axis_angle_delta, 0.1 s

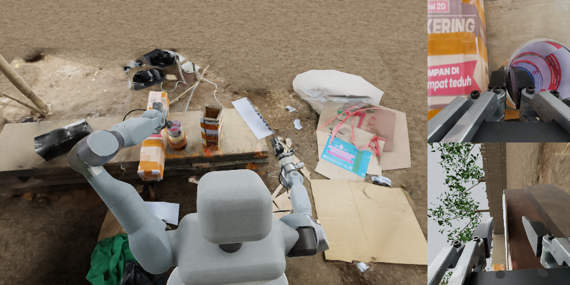R 654 -370 1, 98 19 0, 0 0 -100, 40. L 678 248 172, 54 -6 -84, -12 -99 0, 8. Camera -139 46 1186, 56 -3 -83, -8 -100 -2

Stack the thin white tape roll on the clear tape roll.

right position: 0.3 0.0 0.0; gripper: 4.0
left position: 0.0 0.0 -0.1; rotation: -0.27 0.93 0.25 0.1; gripper: 3.3
